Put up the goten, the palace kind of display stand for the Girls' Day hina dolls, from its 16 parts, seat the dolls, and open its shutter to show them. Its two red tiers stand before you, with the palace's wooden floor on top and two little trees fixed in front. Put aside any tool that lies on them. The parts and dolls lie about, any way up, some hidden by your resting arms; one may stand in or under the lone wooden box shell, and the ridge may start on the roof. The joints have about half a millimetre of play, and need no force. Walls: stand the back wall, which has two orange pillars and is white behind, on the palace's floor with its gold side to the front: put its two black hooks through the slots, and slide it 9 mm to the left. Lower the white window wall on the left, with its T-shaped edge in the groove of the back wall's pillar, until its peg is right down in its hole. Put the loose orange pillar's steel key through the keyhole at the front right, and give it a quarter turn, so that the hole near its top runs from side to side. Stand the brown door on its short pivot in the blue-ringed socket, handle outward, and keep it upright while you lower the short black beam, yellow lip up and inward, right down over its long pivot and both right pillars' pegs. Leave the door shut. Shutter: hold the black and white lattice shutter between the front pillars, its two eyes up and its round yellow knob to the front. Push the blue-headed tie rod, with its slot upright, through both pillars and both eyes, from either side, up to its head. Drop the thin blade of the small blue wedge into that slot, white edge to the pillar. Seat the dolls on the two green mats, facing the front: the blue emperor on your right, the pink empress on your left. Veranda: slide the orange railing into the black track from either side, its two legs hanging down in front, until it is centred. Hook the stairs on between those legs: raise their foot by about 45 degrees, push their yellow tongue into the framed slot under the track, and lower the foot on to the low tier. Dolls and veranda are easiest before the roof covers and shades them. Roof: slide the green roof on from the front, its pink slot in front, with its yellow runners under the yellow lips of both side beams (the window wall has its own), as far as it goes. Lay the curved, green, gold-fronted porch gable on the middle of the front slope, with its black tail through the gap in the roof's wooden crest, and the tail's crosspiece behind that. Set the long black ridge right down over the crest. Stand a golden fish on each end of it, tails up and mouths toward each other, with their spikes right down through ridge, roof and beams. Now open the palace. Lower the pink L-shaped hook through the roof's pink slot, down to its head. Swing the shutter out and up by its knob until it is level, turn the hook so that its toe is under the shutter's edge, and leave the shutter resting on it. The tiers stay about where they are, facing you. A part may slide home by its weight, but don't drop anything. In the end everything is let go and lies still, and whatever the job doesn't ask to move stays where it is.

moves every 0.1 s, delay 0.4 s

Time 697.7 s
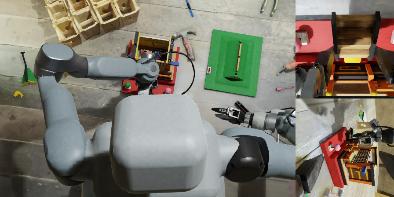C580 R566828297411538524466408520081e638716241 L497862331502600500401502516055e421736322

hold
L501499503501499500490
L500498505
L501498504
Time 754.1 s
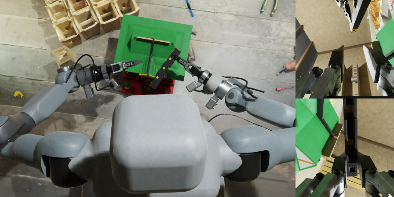C580 R518795351422499563481405475015e632731267 L491796343596487525506596527029e382749262

R494499504500502504490
R498500502
hold
hold
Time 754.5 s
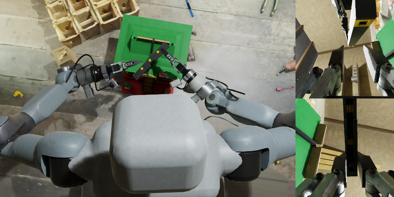C580 R509792355429485569495404474015e625744268 L491796343596487525506596527029e382749262

hold
L503500500
L506500501
L507500501
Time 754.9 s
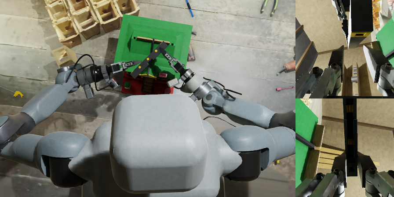C580 R509792355429485569495404474015e624746268 L491796343596487525506596527029e382749263

L506500501
L507500501
L506500501
L506499501
L507500501
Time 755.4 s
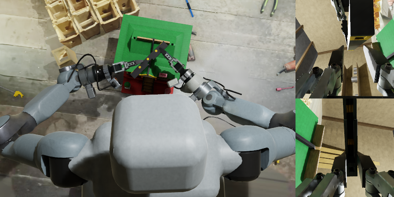C580 R509792355429485569495404474015e624746268 L494796344596488525505596527029e383750263

L506499500
L505499500
L506500501
L505499501
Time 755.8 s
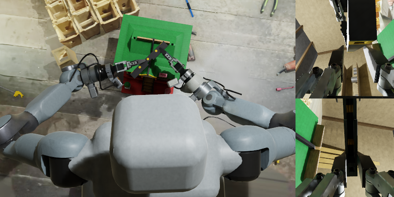C580 R509792355429485569495404474015e624746268 L496796344596488525505596527029e384751263

L506499501
L506500501
L506499500
L502500499499500500471
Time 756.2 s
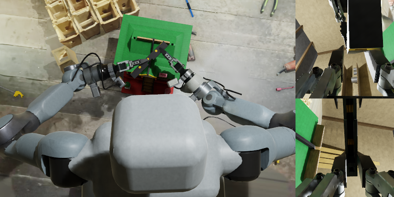C580 R509792355429485569495404474015e624746268 L498795345596487525505596527029e385752264

L501500499499500500471
L500501499499500500481
L500501499499500500485
L500501499500500500485
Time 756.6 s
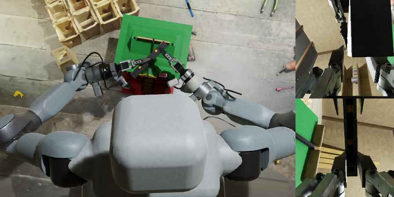C580 R509792355430485569495404474015e624746268 L500795345596488525505596527019e385753264

L500501498500500500485
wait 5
R500500500500500500514
R500500500500500500512
R500500500500500500510
hold
hold
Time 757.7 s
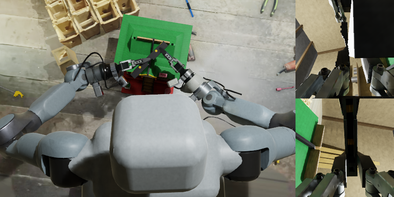C580 R509792355430485569495404474016e624746268 L500795345596488526505596527016e385753264

hold
hold
R507502493
R514504486
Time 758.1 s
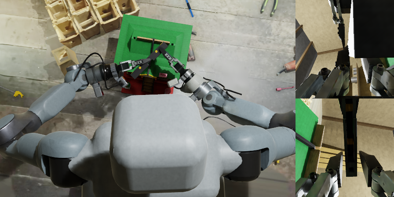C580 R509792355430485569495404474026e624745268 L500795345596488525505596527016e385753264

R523508478501500498540
R528510474501499498540
R535518472506497492540 L500499503503502502490
R540526472510495486524 L500498505507504503490
R544532477513493481513e510485489 L501497509512505505490
R544534480515491479505e508487490 L502498510514507507490
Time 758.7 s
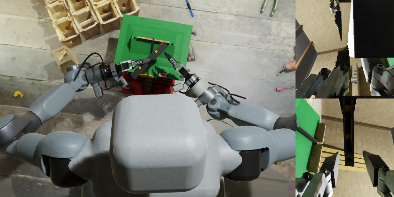C580 R517793348429484569495404472056e627742265 L500795345596488525505596527016e385753265

R546534484515491478500 L502496514518508508490
R547535484515490478500 L502495516521509509490
R546534483513488478500 L503495517522510510490
R546534483512488478500 L503494518523511511490
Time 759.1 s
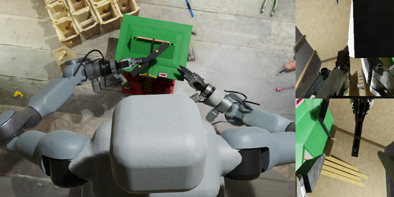C580 R531803337419490557478415453080e632735261 L501795347598492516501592540016e386752270

R543530485510489479500 L503494518524511511490
R539527486508489481500e505490495 L503493518524511510490
R533521490506491484500e503493494 L503494517523511510490
R529518493504493487500 L504494518524511511490
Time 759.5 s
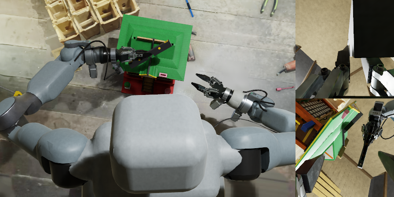C580 R548817328409507542464435433080e634730261 L502793352600504500497575567016e388749280

R521514494503494491500 L504494518524511511490
R516510497503496493500 L504492517524511510490
R508505499501498496500 L504493515522510509490
R504502501 L504494513520510509490
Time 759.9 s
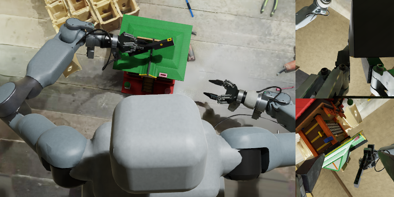C580 R561826322408525529462451422080e636726260 L502792358597522488500547588016e390744291

Re499503494 L505497511517509508490
Re499503493 L505498510514507506490
L504511506509504504490
L503523503506503502490
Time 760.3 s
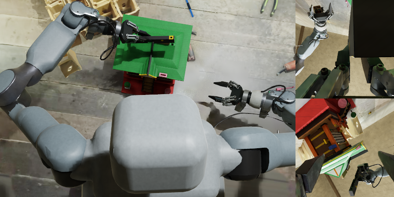C580 R564828321408530527462454419080e636725260 L503791364590541484509518598016e391738299

L501526501503502501490
L500521501502501501490
L500511502
L502504500
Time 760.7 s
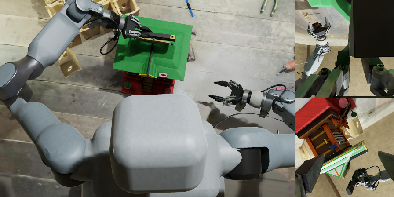C580 R564828322408530527462455419080e636725259 L504794367586549484516503599016e393736302

hold
hold
hold
hold
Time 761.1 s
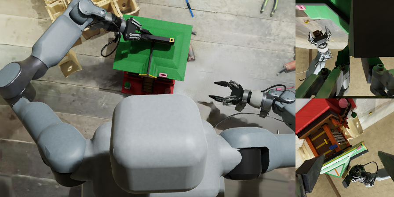C580 R565829322408530527462455420080e636726259 L504799367585550485517502599016e395738303

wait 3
L503501500499501499490
L505503501499502498490
L503503501
L499502502
hold
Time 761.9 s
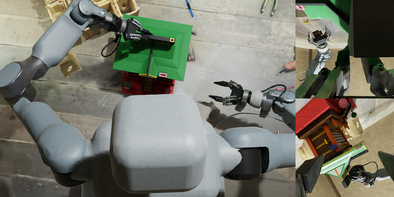C580 R565829322408530527462455420080e636726259 L505800367586549484517502598016e395738303

hold
hold
hold
L500500500501500499490
